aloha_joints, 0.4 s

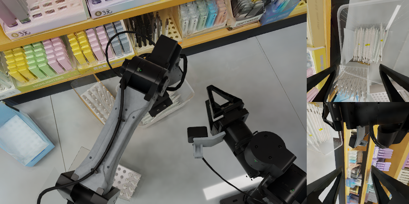R joints 27 38 29 -4 18 -89, 285 -191 253, 97 14 -22, 21 9 97, 66. L joints -44 141 149 -85 -12 30, 393 -60 151, 31 -1 -95, -91 -29 -29, 98. Camera 150 -3 792, 30 -10 -95, -30 -95 0
[-0.773, 2.462, 2.603, -1.477, -0.211, 0.532, 1.00, 0.463, 0.669, 0.512, -0.073, 0.313, -1.558, 0.67]

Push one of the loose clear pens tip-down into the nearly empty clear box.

[-0.811, 2.504, 2.624, -1.458, -0.233, 0.562, 1.00, 0.502, 0.621, 0.444, 0.034, 0.355, -1.651, 0.66]
